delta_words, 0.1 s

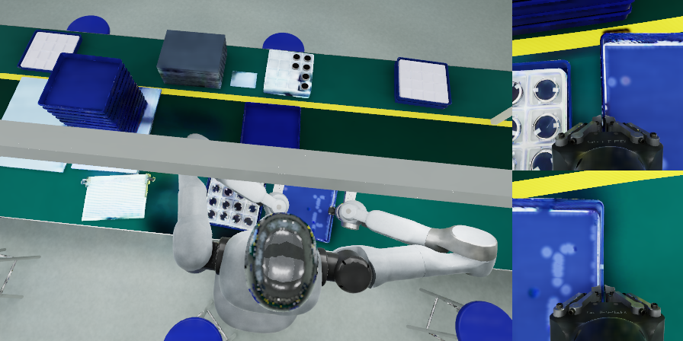R 388 1281 248, 6 98 20, 97 -1 -25, 6. L 109 1284 315, 8 94 32, 97 0 -24, 6. Camera 1329, 1 94 34, 100 -1 0

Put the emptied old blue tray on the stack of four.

R left 4 up 55 tipaway 0 close 6 L right 1 up 54 away 2 tipaway 0 close 6
